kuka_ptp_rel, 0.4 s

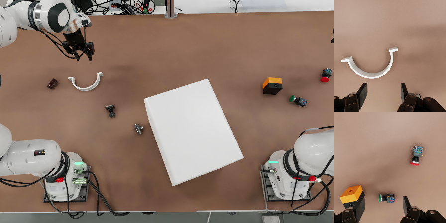R joints -13 15 -14 -100 4 102 -8, 516 -763 276, -19 10 -98, -34 -94 -3, 68. L joints 5 10 -14 -119 2 118 -7, 511 452 193, -20 2 -98, -6 -100 -1, 60. Camera -90 22 1040, 35 1 -94, -1 -100 -2

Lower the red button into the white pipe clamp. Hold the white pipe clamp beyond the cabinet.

R: PTP_REL {A1 -2.31, A2 6.83, A3 -0.47, A4 4.44, A5 0.91, A6 -0.09, A7 -0.57}
R: GRIP(68.1)
L: PTP_REL {A1 -0.73, A2 5.41, A3 0.06, A4 -0.12, A5 1.36, A6 3.55, A7 0.04}
L: GRIP(60.2)
